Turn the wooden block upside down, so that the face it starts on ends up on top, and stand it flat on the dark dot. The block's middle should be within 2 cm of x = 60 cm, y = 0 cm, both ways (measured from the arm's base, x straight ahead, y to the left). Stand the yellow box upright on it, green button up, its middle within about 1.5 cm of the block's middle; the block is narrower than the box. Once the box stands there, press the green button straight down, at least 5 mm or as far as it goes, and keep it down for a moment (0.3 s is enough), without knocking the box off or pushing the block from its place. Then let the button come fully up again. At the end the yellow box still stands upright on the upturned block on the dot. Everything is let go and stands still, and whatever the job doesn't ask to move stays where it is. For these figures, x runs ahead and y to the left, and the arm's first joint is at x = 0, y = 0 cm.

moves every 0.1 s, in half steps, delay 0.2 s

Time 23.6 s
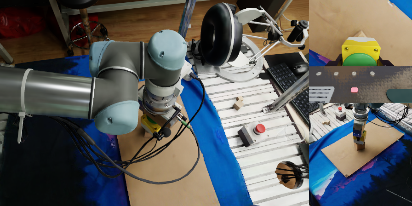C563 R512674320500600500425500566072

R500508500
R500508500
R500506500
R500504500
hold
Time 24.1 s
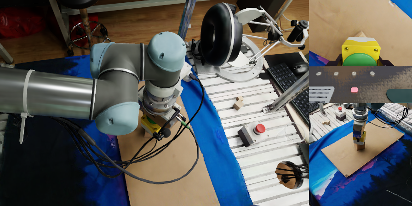C563 R512676320500600500425500566072

hold
hold
R500500500500500500523
R500500500500500500523
R500500500500500500522
R500498500500500500505
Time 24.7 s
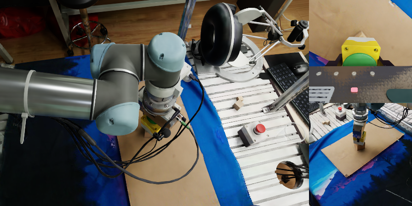C563 R512676320500600500425500566081

hold
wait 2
R500464500
R500428500
R503400501
R503380501
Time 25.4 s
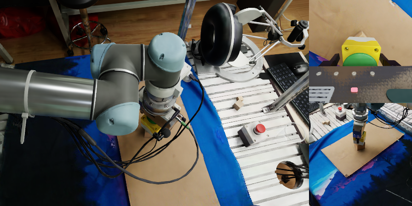C563 R512676320499600500425500566094

R503404501499500498479
R500434500499500498479
R500460500499500498460
R500478500500500500460
R500488500500500500460
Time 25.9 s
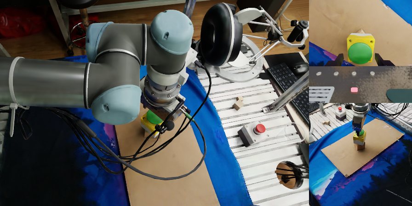C563 R513662321499600500425500566070

R500492500500500500460
R500496500502500499468
R500498500502500499483
hold
hold
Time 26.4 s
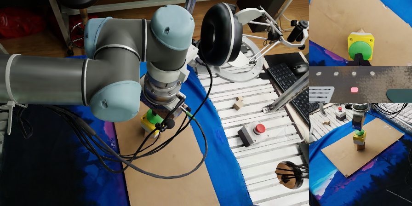C563 R512660321499600500425500566000

hold
hold
hold
hold
hold
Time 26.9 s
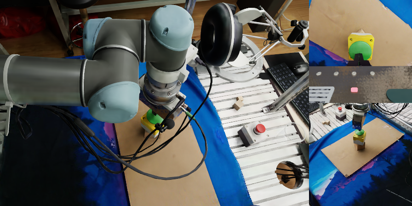C563 R513660321500600500425500566000

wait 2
R500506500
R500512500
R500518500
R500522500
R500522500
R503522501
R501518502
R501514502
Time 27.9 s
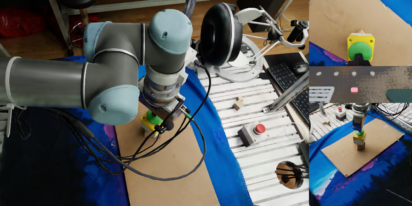C563 R512662320500600500425500566000

R500510500
R500508500
R498508501
R498508501
R498506501
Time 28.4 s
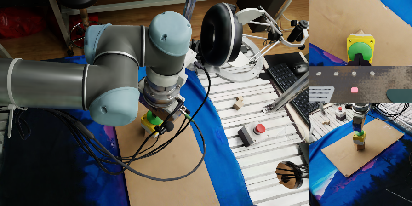C563 R513663320500600500425500566000

R498506501
R498506501
R498506501
R498506501
R498506501
R498480501
R500454500
R500412500500500500540
R503378501500500500540
R500376500500500500540
R500380500500500500540
R500412500500500500540
R500444500500500500540
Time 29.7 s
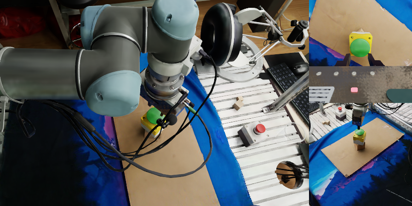C563 R513651321500600500425500566048

R500470500500500500540
R500486500500500500527
R502494499500500500512
hold
hold
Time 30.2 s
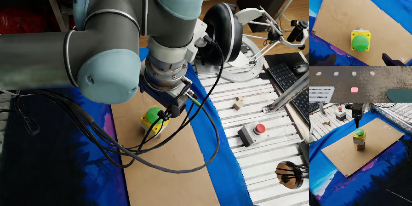C563 R513642321500600500425500566110

hold
hold
hold
hold
hold
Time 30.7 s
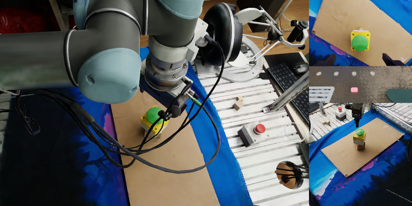C563 R513642321500600500425500566110

hold
hold
hold
hold
hold
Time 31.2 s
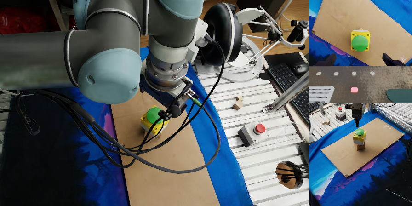C563 R513642321500600500425500566110

hold
hold
hold
hold
hold
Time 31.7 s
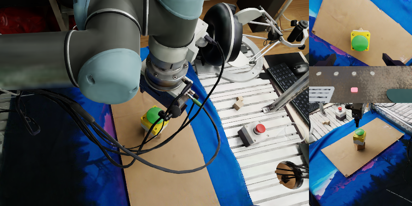C563 R513642321500600500425500566110

done
